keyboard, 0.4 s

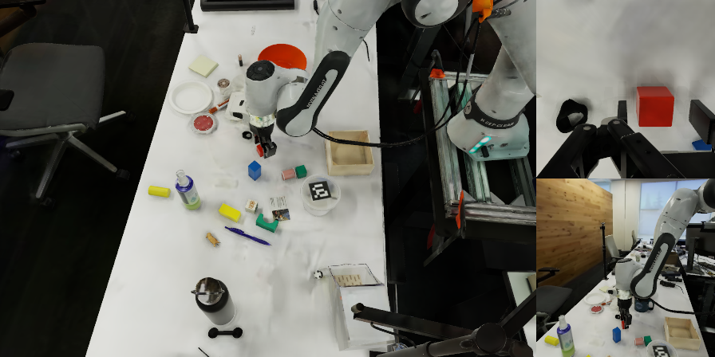R -11 1027 665, 1 100 0, 47 -1 -88, 60. Camera 1056, 1 88 47, 100 -1 0

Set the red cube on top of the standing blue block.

> f4
